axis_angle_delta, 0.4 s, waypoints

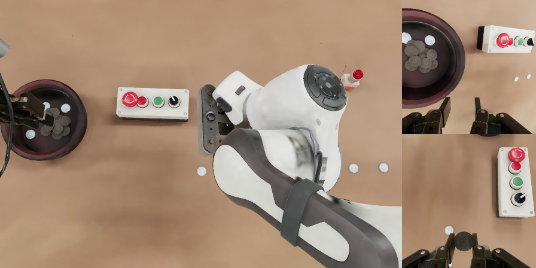R 391 -148 150, -5 39 -92, 100 6 -3, 28. L 416 207 196, -14 -45 -88, 8 -89 44, 38. Camera 267 -113 892, 18 -2 -98, 2 -100 2

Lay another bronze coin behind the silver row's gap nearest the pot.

right position: -0.4 1.8 -7.8; rotation: -0.99 -0.11 -0.05 21.3; gripper: 0.0
left position: 2.3 4.2 -5.6; rotation: 0.98 0.15 -0.14 22.0; gripper: 3.8
